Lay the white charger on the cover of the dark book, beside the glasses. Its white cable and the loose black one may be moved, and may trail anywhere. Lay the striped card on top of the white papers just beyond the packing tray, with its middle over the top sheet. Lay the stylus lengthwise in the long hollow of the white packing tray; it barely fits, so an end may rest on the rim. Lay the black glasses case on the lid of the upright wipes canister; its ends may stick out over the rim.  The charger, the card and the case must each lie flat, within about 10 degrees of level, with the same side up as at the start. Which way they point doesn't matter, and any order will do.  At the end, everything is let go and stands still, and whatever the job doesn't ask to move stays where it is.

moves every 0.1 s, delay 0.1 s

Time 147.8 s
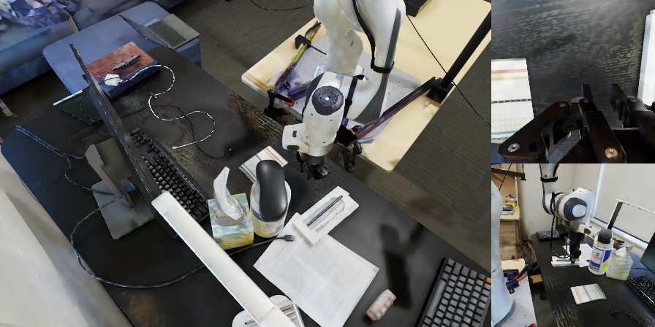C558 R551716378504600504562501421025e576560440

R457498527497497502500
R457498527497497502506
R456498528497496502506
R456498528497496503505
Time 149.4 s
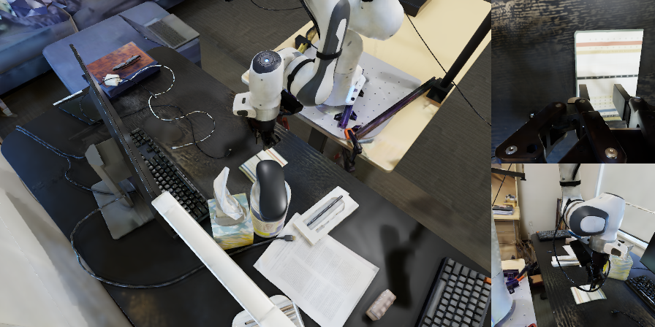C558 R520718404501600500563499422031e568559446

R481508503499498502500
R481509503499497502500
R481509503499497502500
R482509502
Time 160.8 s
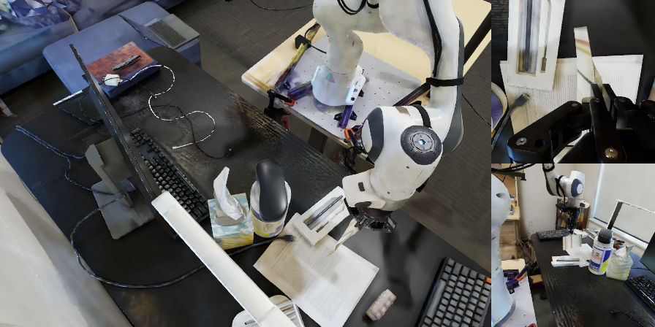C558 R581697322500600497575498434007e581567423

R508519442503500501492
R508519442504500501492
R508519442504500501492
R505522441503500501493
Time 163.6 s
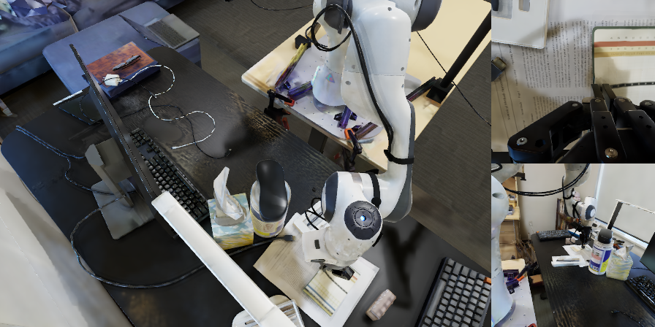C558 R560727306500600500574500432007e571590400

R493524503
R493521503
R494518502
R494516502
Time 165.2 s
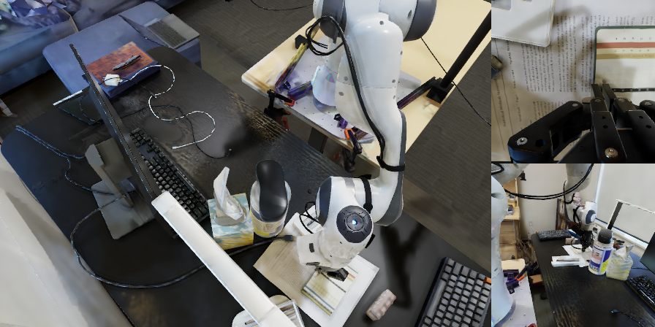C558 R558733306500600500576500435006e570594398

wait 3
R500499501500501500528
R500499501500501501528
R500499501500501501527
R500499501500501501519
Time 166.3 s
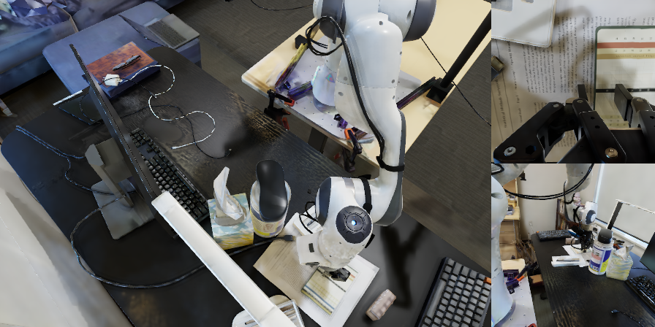C558 R558733306500600500576500435034e570593399

R509439503500501500533
R516426506500501500533
R520429510500501500540
R522437514500501500540
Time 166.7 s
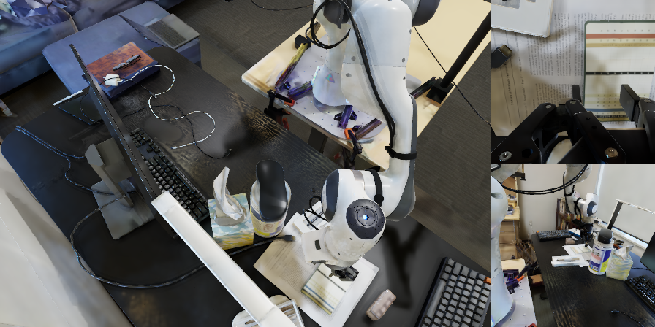C558 R560718304499600500576500435050e571587403

R518460516501501499533
R513480516501501499524
R508494514501502498516
R505500512500502498507
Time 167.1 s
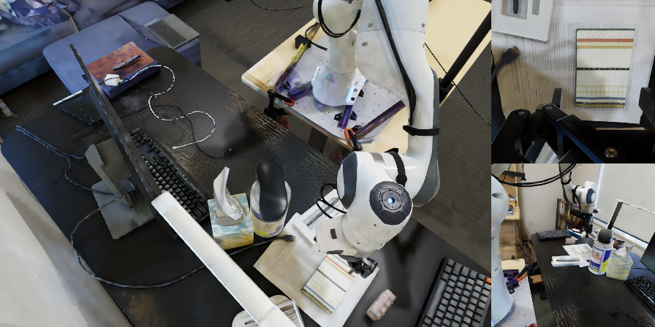C558 R563705305498600500576501435084e574580408

R505500510
R504499508
R503497505
R501496503
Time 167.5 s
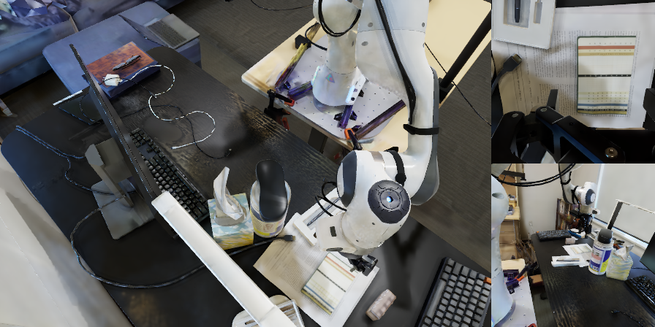C558 R564706308500600501575501434087e574579409

R500497501
hold
hold
hold
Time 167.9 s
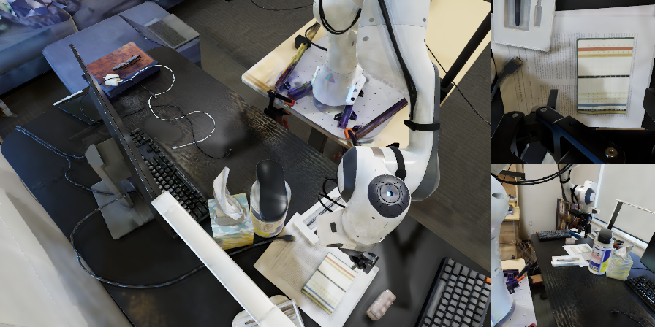C558 R565705308500600500575500434087e575578410

R500501498
R500501498
R500501498
R500501498
R500501498
R500501498
R500501498
R500501498
hold
R500501498
R500501498
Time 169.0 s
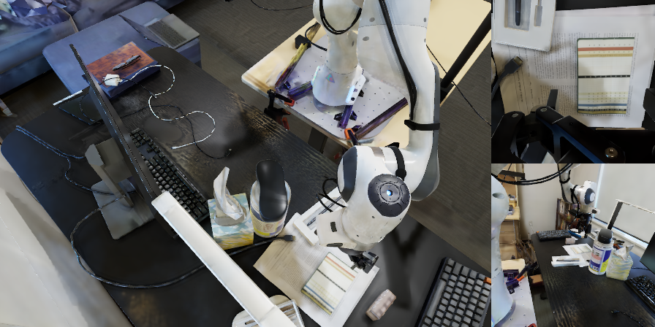C558 R565705308500600500575500434087e575578410

R500501498
R500501498
hold
R500501498
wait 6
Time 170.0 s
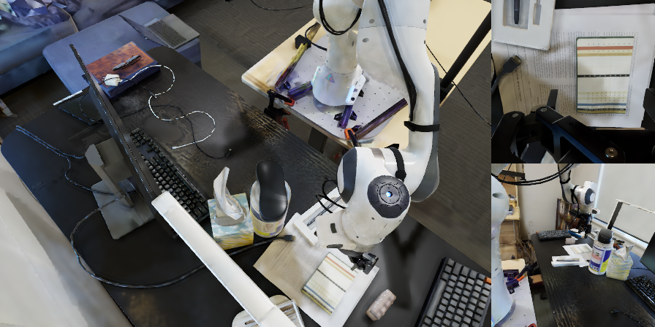C558 R565705308500600500575500434087e575578410

hold
hold
hold
hold
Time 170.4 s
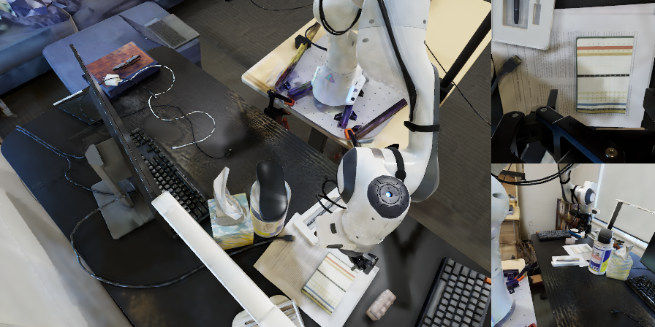C558 R565705308500600500575500434087e575578410

done
